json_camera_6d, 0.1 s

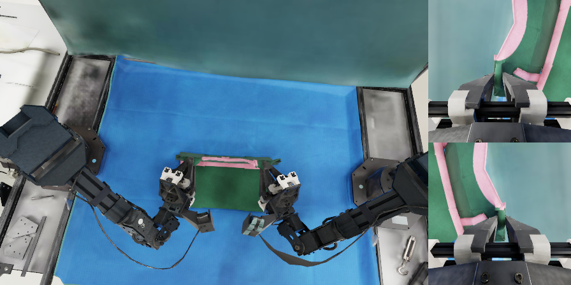R 131 63 750, -35 -80 48, 18 -56 -81, 11. L -59 54 752, 40 -78 49, 13 58 81, 11. Camera 852, 2 -40 -92
{"right": {"position": [0.131, 0.063, 0.750], "rotation": [-0.918, 0.195, -0.345, 0.184, -0.563, -0.806], "gripper": 0.011}, "left": {"position": [-0.059, 0.054, 0.752], "rotation": [0.908, 0.254, -0.332, 0.133, 0.577, 0.806], "gripper": 0.011}}

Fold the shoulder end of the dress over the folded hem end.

{"right": {"position": [0.127, 0.096, 0.750], "rotation": [-0.901, 0.259, -0.347, 0.172, -0.520, -0.837], "gripper": 0.000}, "left": {"position": [-0.061, 0.084, 0.753], "rotation": [0.894, 0.301, -0.331, 0.131, 0.531, 0.837], "gripper": 0.000}}
